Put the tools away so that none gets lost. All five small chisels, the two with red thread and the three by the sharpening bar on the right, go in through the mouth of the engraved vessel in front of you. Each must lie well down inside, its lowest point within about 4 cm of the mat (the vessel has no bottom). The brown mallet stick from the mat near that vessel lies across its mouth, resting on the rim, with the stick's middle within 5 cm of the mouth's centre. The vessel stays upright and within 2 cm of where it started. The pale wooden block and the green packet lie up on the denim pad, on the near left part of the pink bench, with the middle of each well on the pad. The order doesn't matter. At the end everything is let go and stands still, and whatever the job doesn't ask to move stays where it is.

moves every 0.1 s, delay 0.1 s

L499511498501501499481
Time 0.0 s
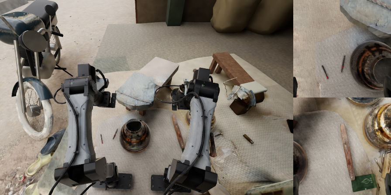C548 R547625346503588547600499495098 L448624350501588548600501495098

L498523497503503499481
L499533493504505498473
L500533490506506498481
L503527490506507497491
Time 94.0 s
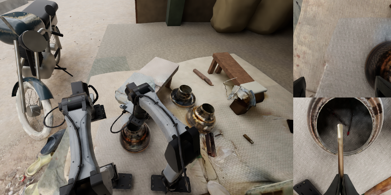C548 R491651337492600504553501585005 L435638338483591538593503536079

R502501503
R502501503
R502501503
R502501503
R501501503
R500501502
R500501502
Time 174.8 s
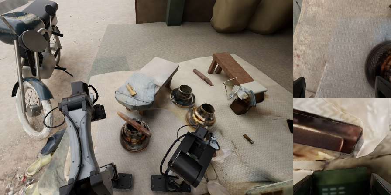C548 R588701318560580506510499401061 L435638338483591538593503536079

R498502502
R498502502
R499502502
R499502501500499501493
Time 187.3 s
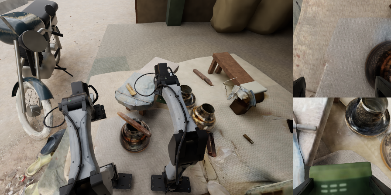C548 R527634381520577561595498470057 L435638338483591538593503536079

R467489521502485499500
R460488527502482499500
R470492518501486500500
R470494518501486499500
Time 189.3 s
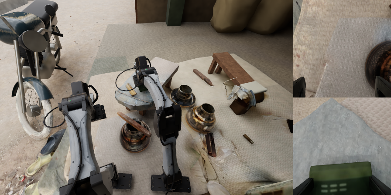C548 R491639411486573567595491529057 L435638338483591538593503536079

R502513499500497501500
R503508498
R502507495
R500507494
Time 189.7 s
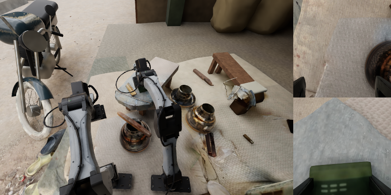C548 R491642412485571569594490531057 L435638338483591538593503536079

R500506494498499501516
R500507494498499501516
R501507495498499500509
R501507496
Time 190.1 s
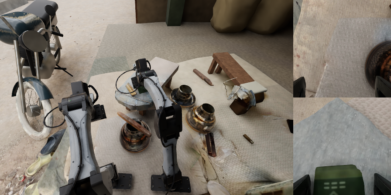C548 R490641411483570569594491532072 L435638338483591538593503536079

R501507496
R501507496
R501507496
R501507496
R501507496
R501507496
R501507496
R501507496
R501507496
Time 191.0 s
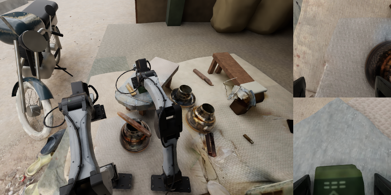C548 R490642411483570569594491532072 L435638338483591538593503536079

R501506497
R501506498
R501506498
R498495498
R496483498497500501500
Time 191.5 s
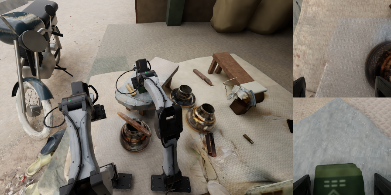C548 R490642410483571568594490533072 L435638338483591538593503536079

R502470495498503502500
R506460495502507503500
R516466487502510503500
R524475482501512503500
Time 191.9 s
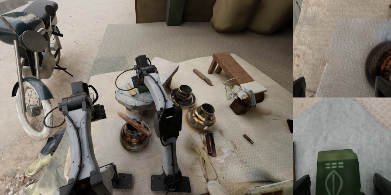C548 R493637406487577563595492530072 L435638338483591538593503536079

R532482474499513503500
R529479478501511503500
R529477477502511503500
R528480473502511503500
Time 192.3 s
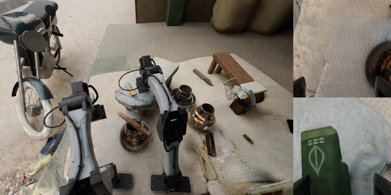C548 R500637399492580560598494521072 L435638338483591538593503536079

R532483468500512502500
R526482476501510502500
R526482476502510503506
R527486474501510503506
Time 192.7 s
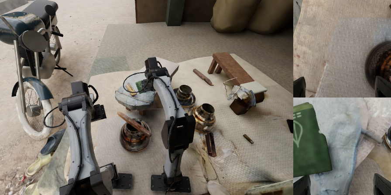C548 R509636389498582557599495512074 L435638338483591538593503536079

R531487469500511502500
R524484477502509502500
R523485477503509502500
R525488473502510503500
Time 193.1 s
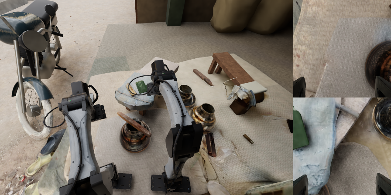C548 R518635379502584554600496502078 L435638338483591538593503536079

R529490468500511503500
R521487478502508502500
R520488479502508503500
R522491475501508503500
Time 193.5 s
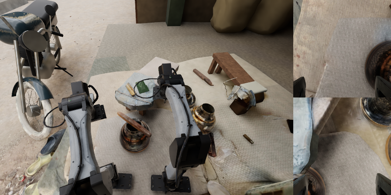C548 R526635370506586551600497493078 L435638338483591538593503536079

R527493468500510504500
R526490467501509504500
R525490467501508503500
R525492468501508502500
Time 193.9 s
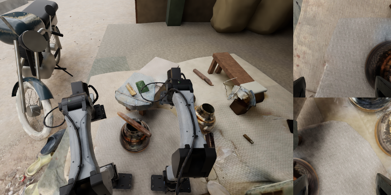C548 R536635359510588546598498481078 L435638338483591538593503536079

R516493480502505502500
R516494479502505502500
R519495476501505502500
R524496469500507501500
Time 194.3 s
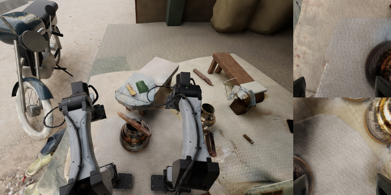C548 R544636350513590542596499472078 L435638338483591538593503536079

R516492479502504501500
R515493480501503501500
R516495479501504501500
R517496478501504501500
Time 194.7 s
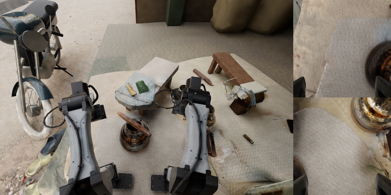C548 R551636341516591539593499463078 L435638338483591538593503536079

R513494482502503500500
R510494486502501500500
R508495489501501500500
R506495490
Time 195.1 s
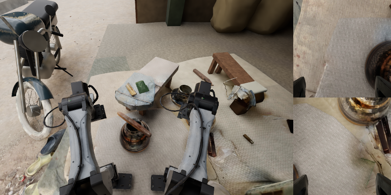C548 R556637336519591537591498458078 L435638338483591538593503536079

R505495493502500500500
R504494494
R503494494503500500500
R502495495
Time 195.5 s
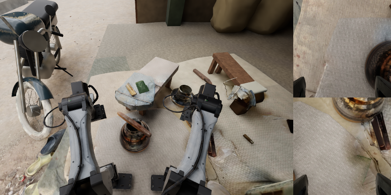C548 R558637333519592535590498456078 L435638338483591538593503536079

R501493499503499499500
R500492504504499499500
R500492504504499499500
R500492504504499499500
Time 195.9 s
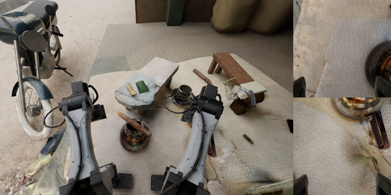C548 R559637332520592535589498455078 L435638338483591538593503536079

R500492504504499499500
R500492504504499499500
R499492504504499499500
R500492504504499499500
R499493503503499499500
R499494503503499499500
R500494503503499499500
R500494503
R499494503
R499494503
R499494503
R500494503
R500494503
R500495502
R500495503
R499495503
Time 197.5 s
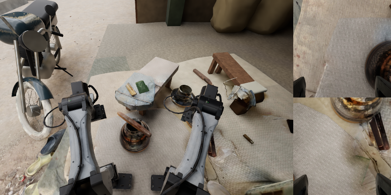C548 R559636332520591537589498455078 L435638338483591538593503536079

R499495502
R500495502
R500495502
R499495502
R499495502
R499495502
R500495502
R500495502
R500495502
R499495502
R500495502
R500495502
R500495502
R500495502
R500495502
R500495502
R500496501
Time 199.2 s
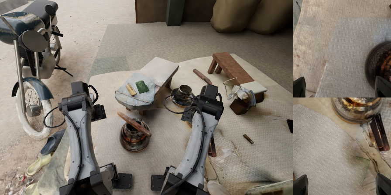C548 R559636332520591537589499455078 L435638338483591538593503536079

done
